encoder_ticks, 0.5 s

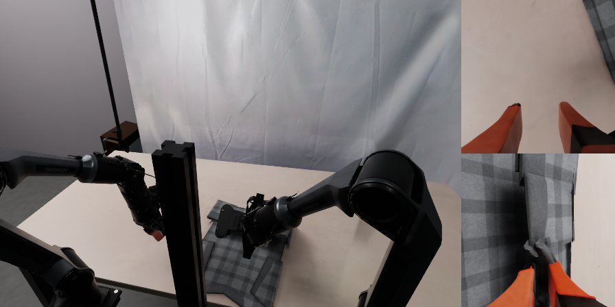R joints 64 94 -38 -77 36 42, 255 -63 93, 71 9 -69, 70 -13 70, 12. L joints -29 72 -33 -3 47 8, 185 198 88, 16 -10 -98, -52 -85 0, 32. Camera -272 -95 620, 86 15 -49, 17 -98 0
2781,3123,1615,1174,2459,2523,12,1720,2865,1667,2009,2583,2145,32

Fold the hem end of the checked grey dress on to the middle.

2842,3201,1668,1011,2509,2782,0,1720,2865,1667,2009,2583,2145,30
